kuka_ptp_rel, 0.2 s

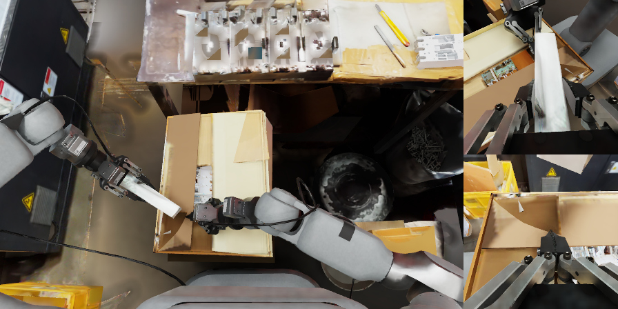R joints -48 61 -31 111 7 -36 -30, 240 172 -98, 5 76 -65, 100 -7 0, 0. L joints -40 -20 104 -92 -41 -31 73, 287 262 0, -36 -60 -72, -86 51 1, 34. Camera 134 4 846, 29 5 -96, 1 -100 -5

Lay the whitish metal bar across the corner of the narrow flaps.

L: PTP_REL {A1 1.32, A2 -0.67, A3 0.64, A4 -2.12, A5 3.45, A6 -2.06, A7 -0.87}
L: GRIP(0.0)
